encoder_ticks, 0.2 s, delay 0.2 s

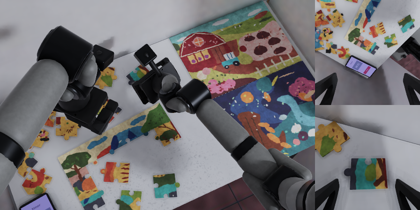R joints -12 7 -24 -90 12 47 -1, 588 -24 31, 66 32 -68, 44 -90 1, 76. L joints -99 42 -78 -93 84 82 -19, 395 147 315, -2 -3 -100, -69 -73 3, 89. Camera 46 102 1095, 39 -12 -91, -28 -96 0
1912,2128,1777,1025,2185,2582,2033,76,921,2529,1158,992,3003,2981,1827,89

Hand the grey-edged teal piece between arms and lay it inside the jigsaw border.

1905,2124,1780,1060,2173,2554,2007,76,921,2529,1158,992,3003,2981,1827,89
